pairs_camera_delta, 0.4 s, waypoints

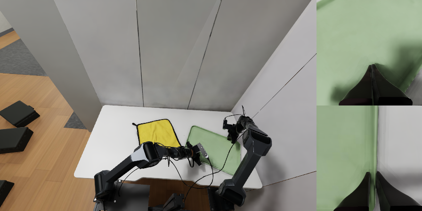R 536 248 991, -5 68 73, 40 -66 64, 10. L 282 331 910, 67 26 70, 36 71 -61, 0. Camera 908, 3 -66 -75

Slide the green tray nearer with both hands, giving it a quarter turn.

R: position x=+2 y=-1 z=-1 rotation rx=+0.1 ry=+0.3 rz=+0.3 grip=-10 | L: position x=-1 y=-3 z=+1 rotation rx=-0.1 ry=-0.7 rz=-0.5
